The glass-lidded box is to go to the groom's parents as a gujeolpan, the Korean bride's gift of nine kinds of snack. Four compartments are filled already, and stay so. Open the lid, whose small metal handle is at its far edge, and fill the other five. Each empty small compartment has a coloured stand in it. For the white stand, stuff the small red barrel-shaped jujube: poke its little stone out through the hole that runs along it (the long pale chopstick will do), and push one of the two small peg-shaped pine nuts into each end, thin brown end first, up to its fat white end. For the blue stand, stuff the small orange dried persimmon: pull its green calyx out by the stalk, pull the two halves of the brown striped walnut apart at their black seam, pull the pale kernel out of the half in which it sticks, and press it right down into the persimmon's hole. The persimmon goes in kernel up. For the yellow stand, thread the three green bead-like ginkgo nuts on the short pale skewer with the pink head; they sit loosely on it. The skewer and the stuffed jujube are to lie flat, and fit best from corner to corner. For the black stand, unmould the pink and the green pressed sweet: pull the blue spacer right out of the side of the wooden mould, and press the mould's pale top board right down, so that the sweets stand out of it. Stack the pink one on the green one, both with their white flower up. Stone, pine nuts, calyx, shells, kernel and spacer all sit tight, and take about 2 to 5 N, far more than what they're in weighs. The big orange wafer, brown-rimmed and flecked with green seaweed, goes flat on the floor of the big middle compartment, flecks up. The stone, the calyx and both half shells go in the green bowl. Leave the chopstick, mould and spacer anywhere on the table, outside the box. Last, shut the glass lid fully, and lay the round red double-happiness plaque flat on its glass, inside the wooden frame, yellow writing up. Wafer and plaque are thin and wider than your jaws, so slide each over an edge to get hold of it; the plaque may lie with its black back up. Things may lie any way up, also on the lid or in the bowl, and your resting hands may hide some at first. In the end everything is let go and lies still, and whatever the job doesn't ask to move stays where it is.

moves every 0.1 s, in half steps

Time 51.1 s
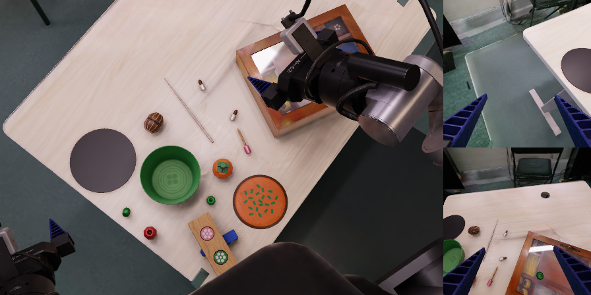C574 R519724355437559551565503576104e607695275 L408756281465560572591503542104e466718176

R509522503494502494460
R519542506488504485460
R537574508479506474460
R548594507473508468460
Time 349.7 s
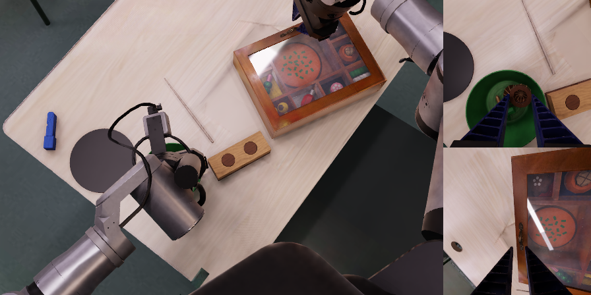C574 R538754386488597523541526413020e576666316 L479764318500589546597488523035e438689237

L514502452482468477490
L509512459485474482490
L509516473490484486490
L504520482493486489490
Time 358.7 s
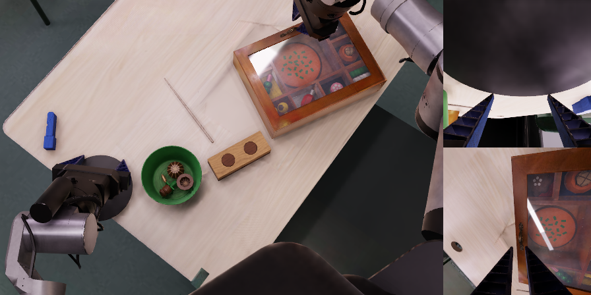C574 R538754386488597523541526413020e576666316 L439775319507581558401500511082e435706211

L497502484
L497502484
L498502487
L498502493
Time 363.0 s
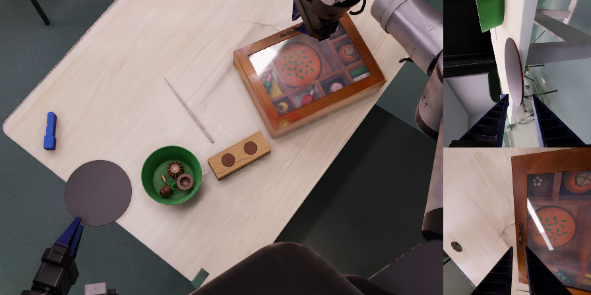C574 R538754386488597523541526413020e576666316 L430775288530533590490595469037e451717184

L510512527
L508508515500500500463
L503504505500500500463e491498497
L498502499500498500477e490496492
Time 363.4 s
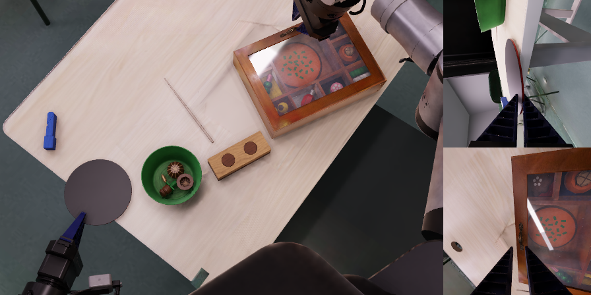C574 R538754386488597523541526413020e576666316 L432776292530531590491595470009e450717187

L499506496497500501492
L500508494497500501492
L499510491498500499492
L500490494
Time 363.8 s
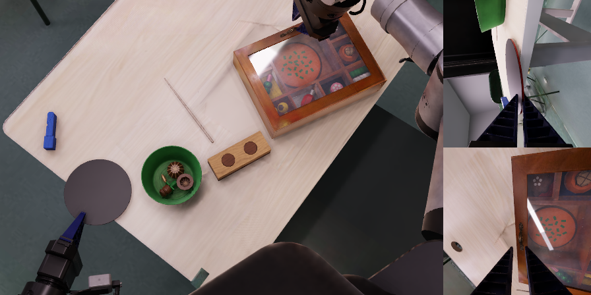C574 R538754386488597523541526413020e576666316 L432775292530532590491595470009e450717186

L501470498
L501448503
L503438509
L504434508501502503495
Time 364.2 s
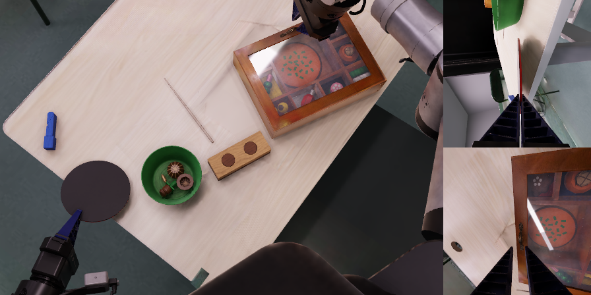C574 R538754386488597523541526413020e576666316 L432766292529533590491594468004e450716180

L503434503
L503454503
L505480504
L505494504
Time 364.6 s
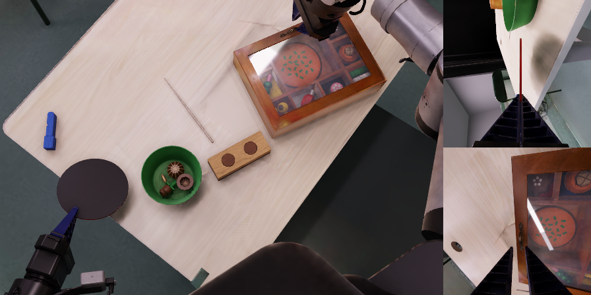C574 R538754386488597523541526413020e576666316 L432760292529533590490594468003e448715176

L503494503
L503492503
L503492503
L501494503
hold
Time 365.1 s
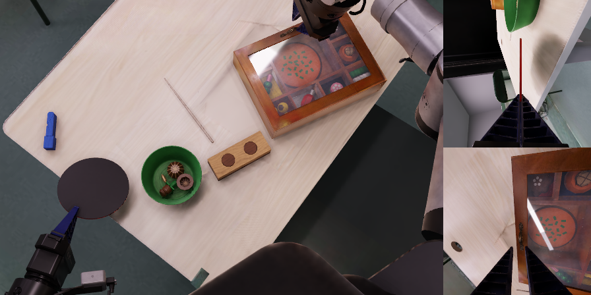C574 R538754386488597523541526413020e576666316 L432760293530533590490594469003e448715176

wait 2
R478496482491508510500 L501496503503500499498
R458494463481518519500 L501492504
R433490440470530528510 L502490507503498497498
R419490425462536532510 L503484509504498495498
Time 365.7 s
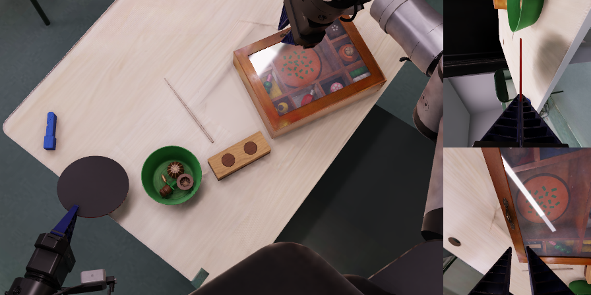C574 R527752377476597510523516404027e576667316 L432758293530531590492595470003e449715176

R413488421458536532506 L503482509506498496498
R415486419454536531500 L503480509506498496498
R418484422453536529500 L504476512506498494498
R422484424451536528500 L504474514506498494498
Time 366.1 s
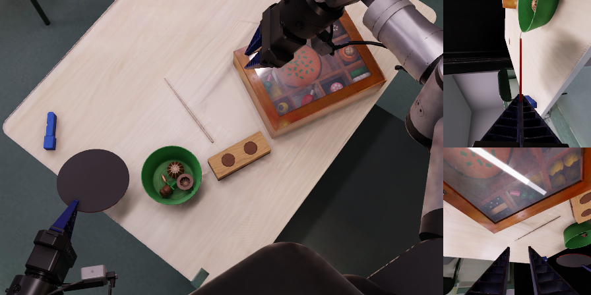C574 R512749363457590491498489401030e576670315 L433755295530527591495596473003e449715177

R425482427449536525500 L506472515507498492498
R428480430448534525500 L505470516509498492498
R430478433448532525500 L506468519509498492498
R433480434446532522500 L506466519509500490498e492498504
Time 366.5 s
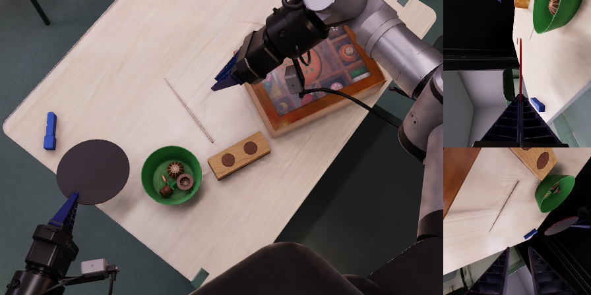C574 R496745348437573473479451416030e575676312 L434750298530521593501597477003e451716178

R436480439445530520500 L506464519509500490498e491498503
R437480441443528521500e491550476 L506474515506498494498
R442480447441526520500e488552473 L508474515507498492498
R447480451441526520500 L508474515509500492498
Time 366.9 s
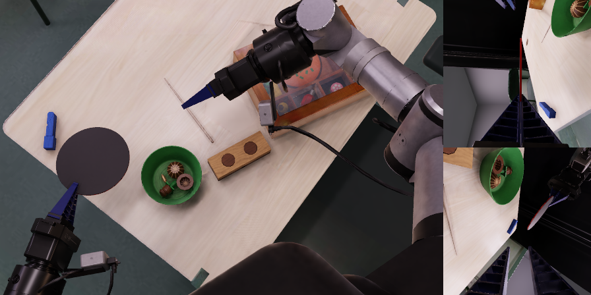C574 R482740336421548462475418449030e574686308 L435744301530514594507598483003e450716179

R449482456441526519500 L504476512506500494498
R451484456439524518500 L503478511506498496498
R452486459441520519500 L503480509506498496498
R455490464443520519500 L503482509506500496498e490496499
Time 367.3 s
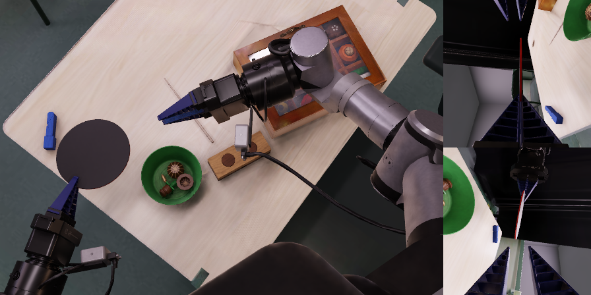C574 R470735326409516462484401498030e570695301 L436739303530509595512599487003e451716180

R454498472465512511500 L501486509e486496498
R453506478486504504500 L503492505501500498498
R470502490 L503496503
R491502495
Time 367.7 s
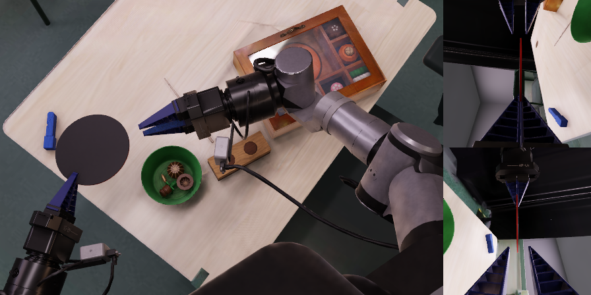C574 R463736322407508464488401510030e566699298 L437737304530507595513598488003e449716180

hold
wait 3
R485504495499500497500
R472508491497502497500
R474502489
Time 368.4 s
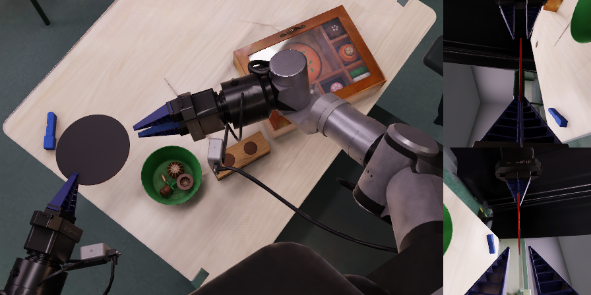C574 R460737321407509465486402511030e565700297 L437737304530507595513598488003e449716180

R480500491
R479500493
R478500491
R489502496
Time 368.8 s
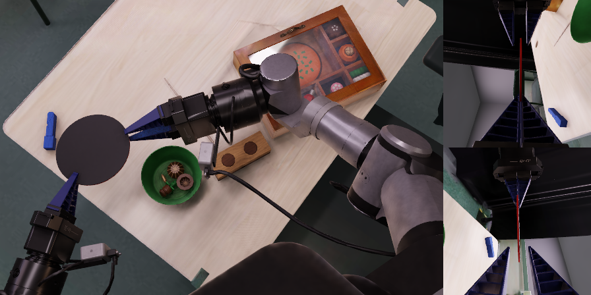C574 R456737320407509465486402511030e563700297 L437737304530507595513598488003e449716180

R491502497
R489502496
R487500496
R489500496
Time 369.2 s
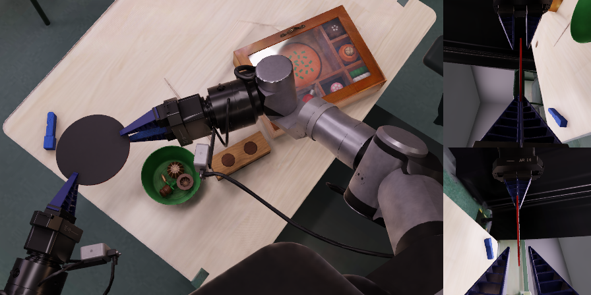C574 R454737319407509465486402511030e561700297 L437737304530507595513598488003e449716180

R489502496
R489502496
R494500498500500500471
R498500499500500500471
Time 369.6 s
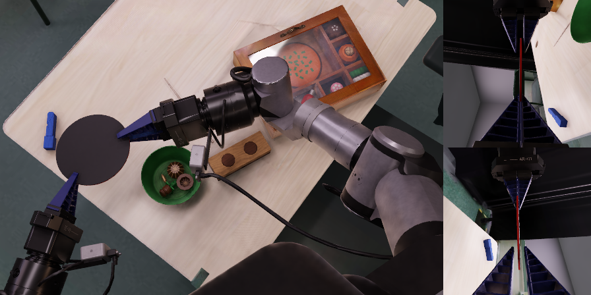C574 R453737318407509465486402511010e560701297 L437737304530507595513598489003e449716180

R500500500500500500483
hold
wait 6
L500500500500500500526
L500500500500500500526
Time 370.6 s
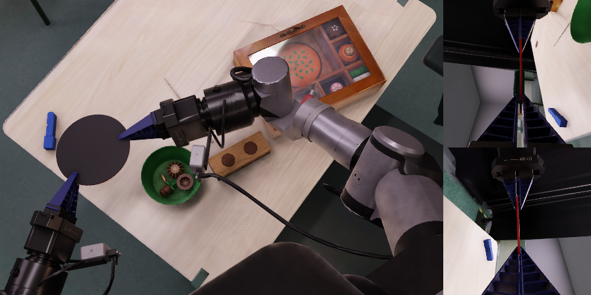C574 R453737318407509465486402511003e560701297 L437737304530507595513598488017e449716180

L500498500500500500519
hold
hold
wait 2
L492500480
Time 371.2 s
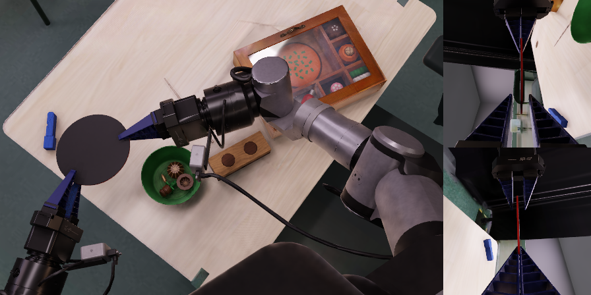C574 R453737318407509465486402511003e560701297 L437737304530507595513598489028e449716179

L487498462
L482498452
L484494453
R516492509517500506498 L490498472
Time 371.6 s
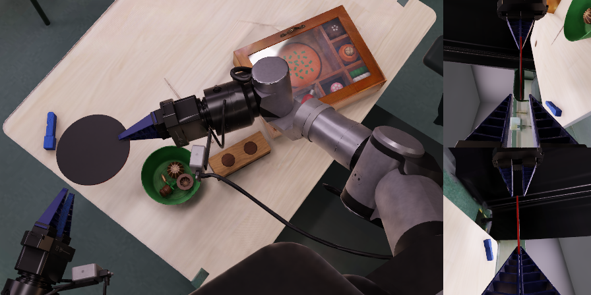C574 R453737319407509465487401509003e561700297 L434737295530507595513598488028e450715173

R532486519536500512498 L497498491
R549482529550500514498
R555478531558500515498
R560480535563502514498
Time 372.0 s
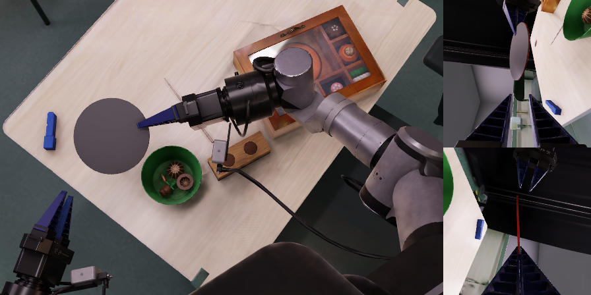C574 R463734324406512469497404471003e569700296 L434737295530507595513598488028e450714173

R561482533563502514498
R562486535561502512498
R562486535562502510498
R562488535563502508498
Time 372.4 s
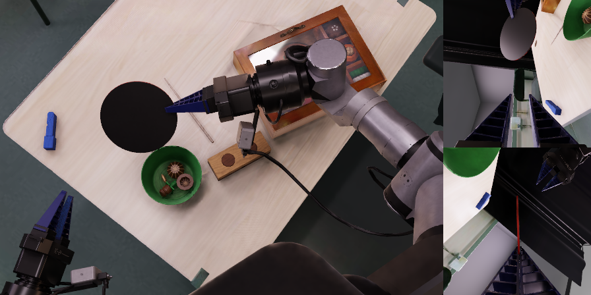C574 R474731331404516476503424436003e578700295 L434737295530507595513598488028e450714173

R565492534563502506498
R567494535564502504498
R568496535563502502498
R568498535564500498498
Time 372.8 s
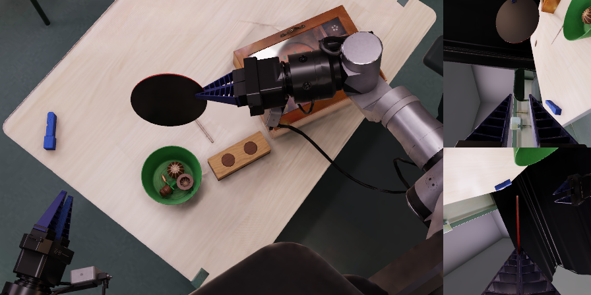C574 R489731338404523487505467406003e588698292 L434737295530507595513598488028e450714173

R570500536564500496498
R571500534563500495498
R573502535561500493498
R573504535562498491498
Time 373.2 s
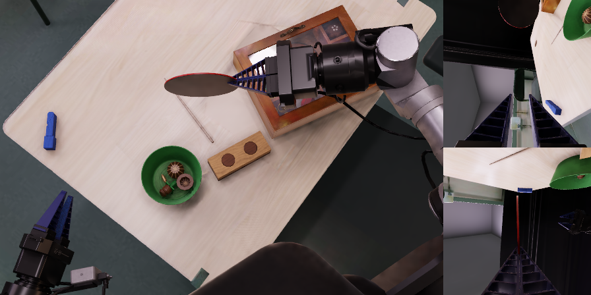C574 R504731346405530499505513401003e595696289 L434737295530507595513598488028e450714173

R575504535563498489498
R577508534562496485498
R579508535561496482498
R580508533559496481498
